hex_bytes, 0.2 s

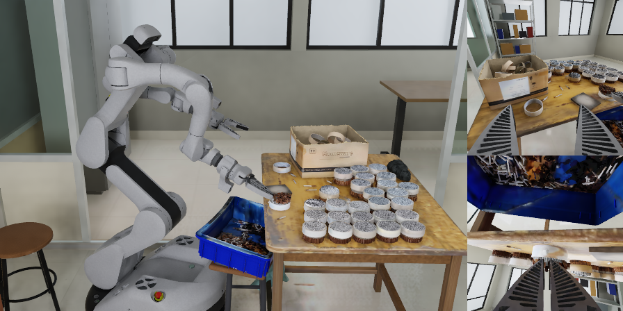R 143 801 1730, 82 44 -37, 36 12 93, 9. L 40 660 2115, 88 38 -30, -33 1 -95, 119. Camera 843, 0 34 94, 100 0 0

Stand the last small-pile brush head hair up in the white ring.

7F87FF7B98048087F8EC380080080080080080001D
